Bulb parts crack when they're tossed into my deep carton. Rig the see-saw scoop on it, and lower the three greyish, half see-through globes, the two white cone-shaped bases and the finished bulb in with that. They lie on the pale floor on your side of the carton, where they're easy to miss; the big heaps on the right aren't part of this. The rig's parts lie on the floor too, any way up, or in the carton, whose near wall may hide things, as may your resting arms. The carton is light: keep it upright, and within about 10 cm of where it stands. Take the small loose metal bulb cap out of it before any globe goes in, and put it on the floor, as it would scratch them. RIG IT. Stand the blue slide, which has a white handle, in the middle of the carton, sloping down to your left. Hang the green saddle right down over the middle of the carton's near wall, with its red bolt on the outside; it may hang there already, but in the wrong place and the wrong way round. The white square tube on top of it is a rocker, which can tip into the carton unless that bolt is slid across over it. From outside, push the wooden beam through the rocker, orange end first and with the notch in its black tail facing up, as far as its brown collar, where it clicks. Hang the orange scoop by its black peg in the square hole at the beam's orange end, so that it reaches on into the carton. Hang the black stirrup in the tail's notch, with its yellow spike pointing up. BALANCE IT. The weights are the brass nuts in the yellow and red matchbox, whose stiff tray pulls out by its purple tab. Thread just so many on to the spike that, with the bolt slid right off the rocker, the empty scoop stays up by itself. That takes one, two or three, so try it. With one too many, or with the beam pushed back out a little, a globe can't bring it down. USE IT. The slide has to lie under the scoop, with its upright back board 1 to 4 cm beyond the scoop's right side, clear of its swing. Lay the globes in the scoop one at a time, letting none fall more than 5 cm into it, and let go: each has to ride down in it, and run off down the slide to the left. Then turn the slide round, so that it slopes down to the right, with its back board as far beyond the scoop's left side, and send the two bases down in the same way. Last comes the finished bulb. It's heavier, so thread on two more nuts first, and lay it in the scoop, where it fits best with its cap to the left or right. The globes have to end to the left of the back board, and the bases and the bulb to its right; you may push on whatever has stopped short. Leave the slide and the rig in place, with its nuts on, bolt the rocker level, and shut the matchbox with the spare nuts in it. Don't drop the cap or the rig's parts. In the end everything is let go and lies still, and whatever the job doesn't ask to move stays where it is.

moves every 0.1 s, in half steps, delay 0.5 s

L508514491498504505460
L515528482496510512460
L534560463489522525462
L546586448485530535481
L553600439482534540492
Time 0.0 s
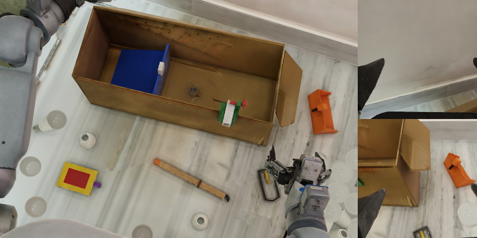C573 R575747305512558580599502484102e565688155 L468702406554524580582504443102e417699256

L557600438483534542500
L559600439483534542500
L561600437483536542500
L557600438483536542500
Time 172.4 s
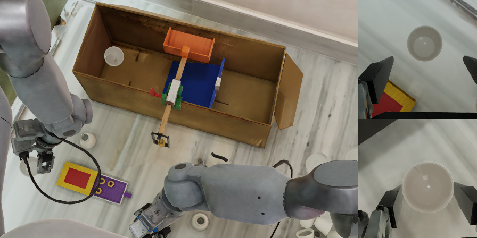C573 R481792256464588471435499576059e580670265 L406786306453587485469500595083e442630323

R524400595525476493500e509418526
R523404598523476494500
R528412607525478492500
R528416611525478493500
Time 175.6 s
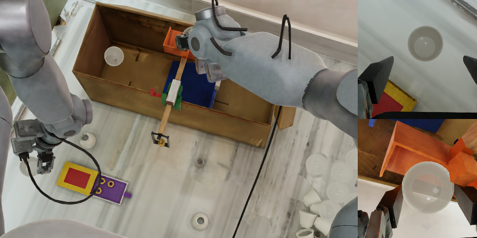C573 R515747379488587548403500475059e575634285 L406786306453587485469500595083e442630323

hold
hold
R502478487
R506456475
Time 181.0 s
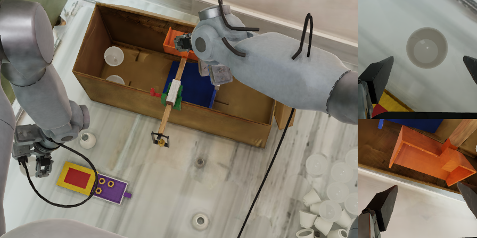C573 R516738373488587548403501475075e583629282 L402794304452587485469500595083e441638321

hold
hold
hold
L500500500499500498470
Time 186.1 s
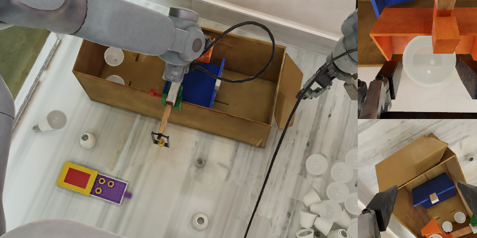C573 R578724334481598504434490425075e598587266 L516747379514586549404499528059e449613323

L498500501500500500513
hold
hold
hold
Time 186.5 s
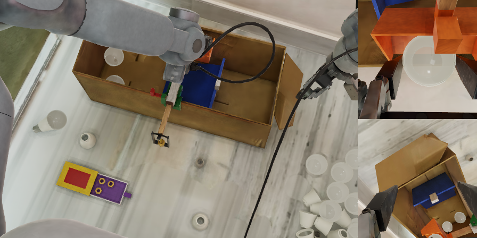C573 R578724334481598504434490425075e598587266 L516747379514586549404500528062e449613323

hold
L495478487
L493456475
L497446473
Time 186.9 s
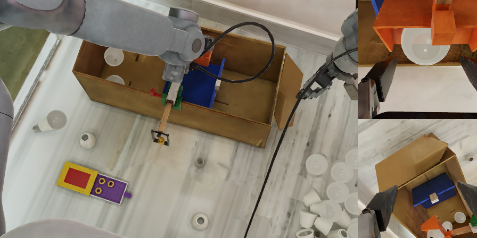C573 R578724334481598504434490425075e598587266 L516747379514586549404500528075e449613323

L500452475
L499474485e478486499
L502490495e487500500
hold
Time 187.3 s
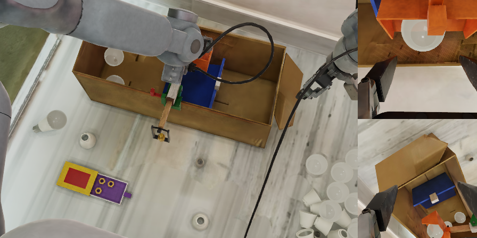C573 R578724334481598504434490425075e598587266 L514744377513586549404499527075e447611323

hold
hold
hold
hold
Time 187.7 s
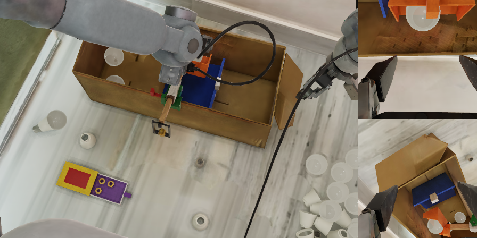C573 R578724334481598504434490425075e598587266 L514737374514586549404499527075e443606323

hold
hold
hold
hold
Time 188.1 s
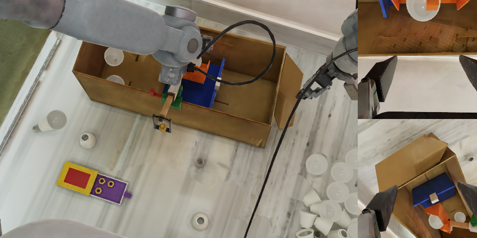C573 R578724334481598504434490425075e598587266 L514738374514586549404500528075e443606323

hold
hold
hold
hold
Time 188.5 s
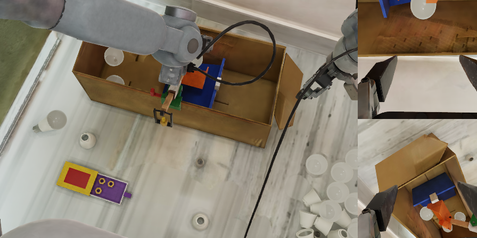C573 R578724334481598504434490425075e598587266 L514738374514586549404500528075e443606323

hold
hold
hold
hold
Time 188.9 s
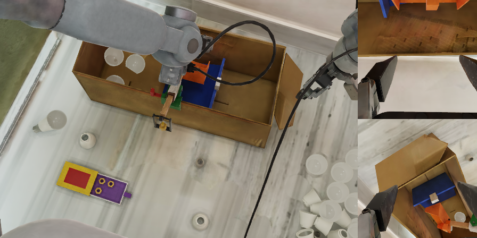C573 R578724334481598504434490425075e598587266 L514738374514586549404500528075e443606323

hold
hold
hold
hold
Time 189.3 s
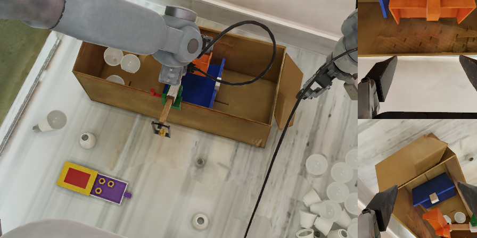C573 R578724334481598504434490425075e598587266 L514738374514586549404500528075e443606323

hold
hold
hold
hold
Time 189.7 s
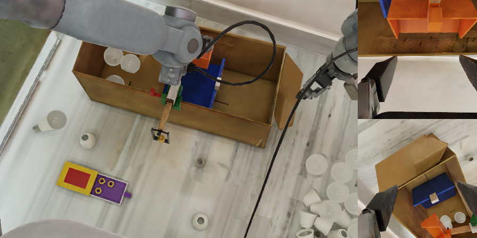C573 R578724334481598504434490425075e598587266 L514738374514586549404500528075e443606323

hold
hold
hold
hold
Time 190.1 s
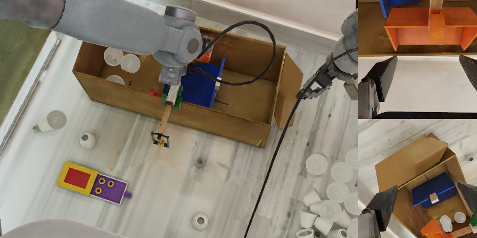C573 R578724334481598504434490425075e598587266 L514738374514586549404500528075e443606323

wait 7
L499494498494494496471
L501488496491488492471
L506480492481476483479
L513476483473468476494
L518478483469466471500
L522486478466466469500
L521494474465464472500
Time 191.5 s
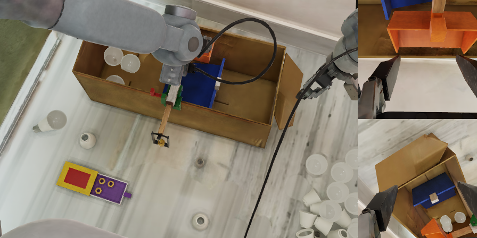C573 R578724334481598504434490425075e598587266 L514737372514588546403503524051e440607322

L521498474463466473500
L519502475461466473500
L516504480462464475500
L517508477461464478500
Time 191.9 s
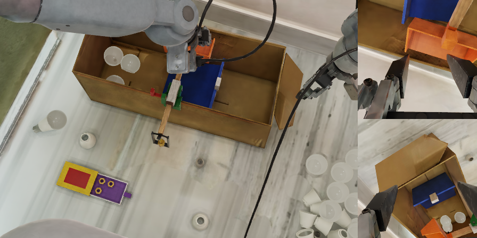C573 R578724334481598504434490425075e598587266 L518734366522593529403524496046e432609322

L517514477459464480500
L516520478459464485500
L518524479457464487500
L522538484462460500500
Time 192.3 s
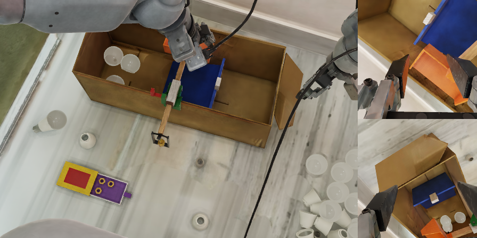C573 R578724334481598504434490425075e598587266 L523734359536593508414536463046e426616321

L523550488467458514500
L528554495484464529500
L519560512500468544500
L519556517512474547500
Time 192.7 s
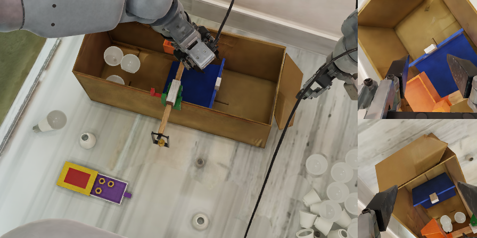C573 R578724334481598504434490425075e598587266 L527737352547588490432529432046e426624321

L510556524520476546500
L500550525517476537500
L501544521514476527500
L493532522508480516500
